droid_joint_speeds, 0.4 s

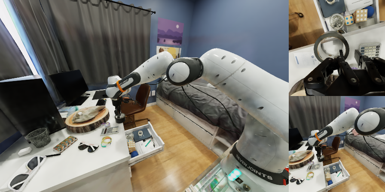R joints 28 56 7 -64 -7 120 -34, 644 421 82, -1 1 -100, -94 34 1, 34. Camera 1 476 523, 83 -40 -39, -44 -90 -1

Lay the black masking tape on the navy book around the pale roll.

[0.01, 0.00, -0.01, -0.01, 0.01, 0.00, 0.00, 0.62]
